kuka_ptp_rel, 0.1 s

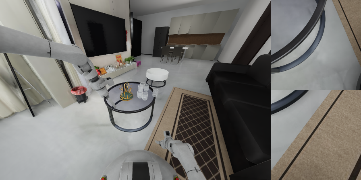R joints -68 1 1 -102 -1 -54 -1, 416 -239 -158, 48 -2 -87, -2 -100 1, 119. L joints -84 51 143 -104 -88 49 -23, 531 223 264, 19 -22 -96, -80 -60 -2, 119. Base. Camera 43 25 696, 84 0 -54, 0 -100 -1

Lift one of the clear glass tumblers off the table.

L: PTP_REL {A1 -3.14, A2 0.16, A3 2.58, A4 -0.16, A5 -2.70, A6 0.00, A7 0.91}
